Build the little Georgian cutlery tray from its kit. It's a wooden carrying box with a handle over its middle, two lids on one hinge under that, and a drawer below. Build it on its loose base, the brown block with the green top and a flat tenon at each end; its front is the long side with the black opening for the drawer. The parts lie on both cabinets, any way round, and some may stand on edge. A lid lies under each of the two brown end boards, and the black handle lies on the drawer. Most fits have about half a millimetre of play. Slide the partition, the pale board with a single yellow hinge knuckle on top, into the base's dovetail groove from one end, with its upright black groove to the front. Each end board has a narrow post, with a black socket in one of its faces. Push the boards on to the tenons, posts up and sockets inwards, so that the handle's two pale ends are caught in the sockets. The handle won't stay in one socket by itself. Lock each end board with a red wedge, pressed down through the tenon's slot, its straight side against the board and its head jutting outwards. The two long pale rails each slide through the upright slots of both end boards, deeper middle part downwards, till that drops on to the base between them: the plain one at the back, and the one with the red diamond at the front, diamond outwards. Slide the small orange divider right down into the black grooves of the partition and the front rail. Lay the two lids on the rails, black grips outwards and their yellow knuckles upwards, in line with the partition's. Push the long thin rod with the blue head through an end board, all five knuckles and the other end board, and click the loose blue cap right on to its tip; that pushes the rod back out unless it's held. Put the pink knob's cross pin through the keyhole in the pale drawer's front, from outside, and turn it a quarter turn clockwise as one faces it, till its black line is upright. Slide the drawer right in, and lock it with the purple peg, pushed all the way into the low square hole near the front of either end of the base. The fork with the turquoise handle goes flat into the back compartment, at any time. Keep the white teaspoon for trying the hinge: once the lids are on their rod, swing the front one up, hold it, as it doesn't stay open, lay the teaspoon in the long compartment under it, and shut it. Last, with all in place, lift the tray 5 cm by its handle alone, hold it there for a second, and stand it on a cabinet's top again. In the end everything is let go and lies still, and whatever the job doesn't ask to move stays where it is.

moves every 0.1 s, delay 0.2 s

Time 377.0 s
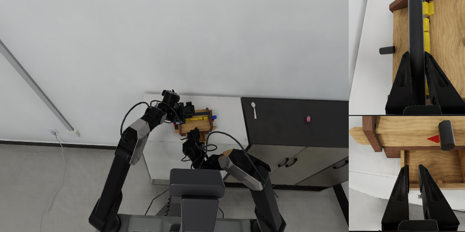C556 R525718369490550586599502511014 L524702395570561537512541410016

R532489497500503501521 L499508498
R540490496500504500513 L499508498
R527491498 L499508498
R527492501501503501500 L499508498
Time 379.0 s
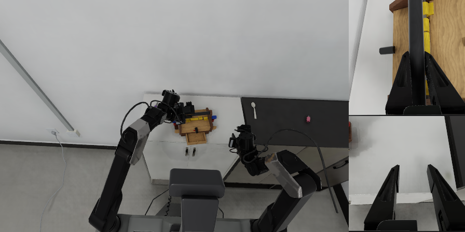C556 R582713373506552585600502492035 L524702395570561537512541410016

R532502510500503500500 L499508498
R540501512500505500500 L499508498
R529502508500504500500 L499508498
R529502509500504500500 L499508498
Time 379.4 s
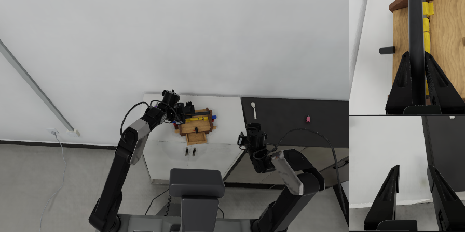C556 R593713376509552585599502488035 L524702395570561537512541410016

R532503510499503500500 L499508498
R541503512499505500500 L499508498
R529503508499504500500 L499508498
R529504507499504500500 L499508498
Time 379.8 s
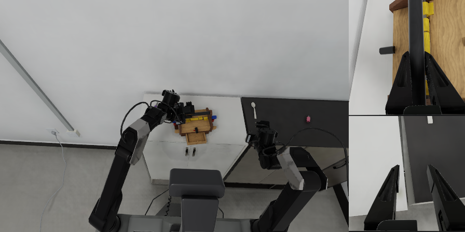C556 R604714379512552584599502484035 L524702395570561537512541410016

R532504509499503500500 L499508498
R541503512500505499500 L499508498
R529503508500503500500 L499508498
R528504507499503500500 L499508498
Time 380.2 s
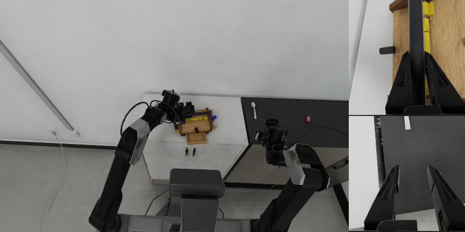C556 R616714382516553583598502480035 L524702395570561537512541410016

R533504509499503500500 L499508498
R540503511499505500500 L499508498
R529504507499504500500 L499508498
R528504508500503500500 L499508498
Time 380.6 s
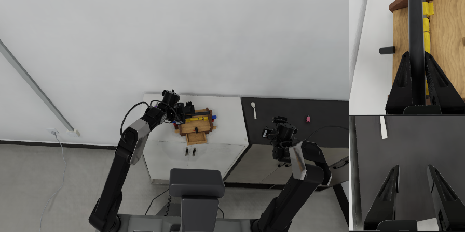C556 R627715385519553583597501476035 L524702395570561537512541410016

R532504510500502500500 L499508498
R541504511499504500500 L499508498
R529504506499504500500 L499508498
R528504507499503500500 L499508498
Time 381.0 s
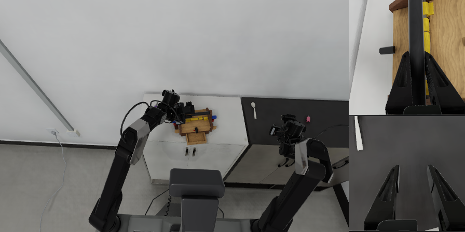C556 R639716388522553582596501473035 L524702395570561537512541410016

R531504509499503500500 L499508498
R541503511500504500500 L499508498
R528505507 L499508498
R528506506499503500500 L499508498
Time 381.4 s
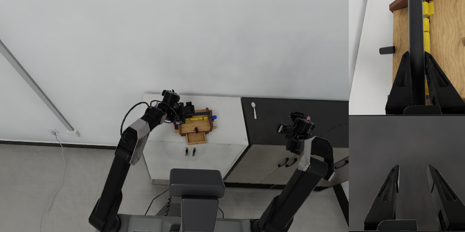C556 R650716391526554580595501469035 L524702395570561537512541410016

R532505509499503500500 L499508498
R540504511500504500500 L499508498
R529505506 L499508498
R528506506499503500500 L499508498
